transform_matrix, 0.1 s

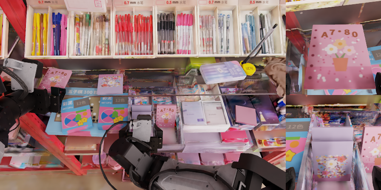R 296 2 107, 92 -3 -40, -2 -100 2, 90. L 342 279 263, 80 -12 -58, -15 -99 -1, 97. Camera 5 8 712, 57 -2 -82, -2 -100 1
right matrix: 0.402 -0.023 0.915 0.296 0.012 -0.999 -0.030 0.002 0.915 0.023 -0.402 0.107; gripper: 0.090
left matrix: 0.575 -0.155 0.803 0.342 -0.099 -0.988 -0.119 0.279 0.812 -0.011 -0.583 0.263; gripper: 0.097

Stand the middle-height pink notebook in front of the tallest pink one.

right matrix: 0.404 -0.022 0.915 0.296 0.012 -1.000 -0.029 0.002 0.915 0.023 -0.403 0.107
left matrix: 0.564 -0.164 0.809 0.344 -0.097 -0.986 -0.133 0.274 0.820 -0.003 -0.573 0.264; gripper: 0.098
